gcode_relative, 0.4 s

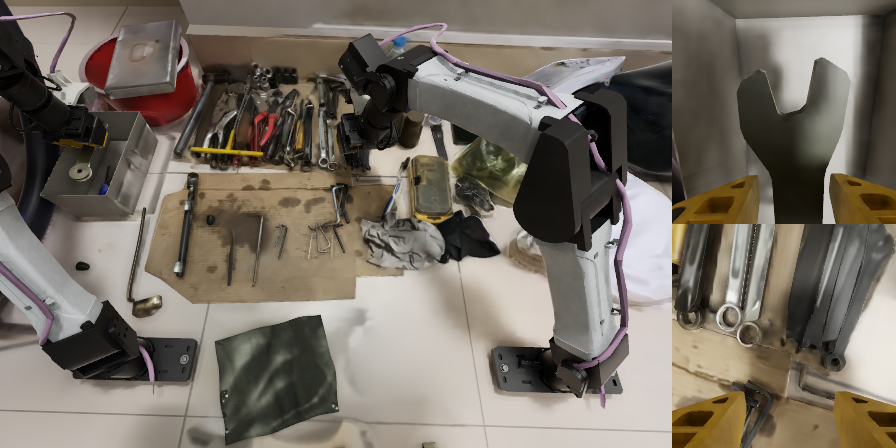R 420 -26 99, 29 23 -93, 30 -94 -14, 44. L 418 553 103, 16 5 -99, 3 -100 -5, 35. Camera -32 2 617, 46 2 -89, 3 -100 -1

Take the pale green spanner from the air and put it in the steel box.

T1 G91 G1 X4.0 Y-12.6 Z-9.6 A-4.3 B-1.0 C0.9 S43.6
T2 G91 G1 X-2.0 Y-1.2 Z-21.8 A-0.8 B-0.1 C0.3 S0.0
